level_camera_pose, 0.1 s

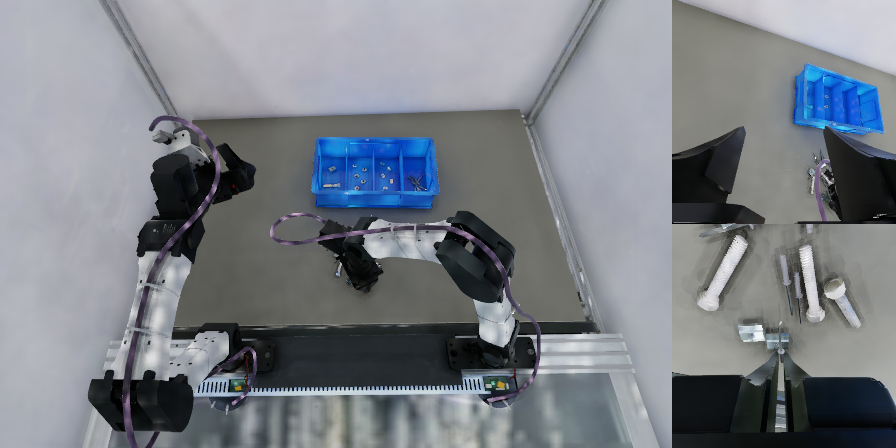R 37 937 320, 0 100 8, 89 -3 45, 4. L -250 651 480, 13 37 92, 92 -39 3, 84. Camera 952, -4 88 47, 100 4 0
R509734330500600508589497545004 L438663370513537592592461503084

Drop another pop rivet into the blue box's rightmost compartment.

R508734329498600507589499545000
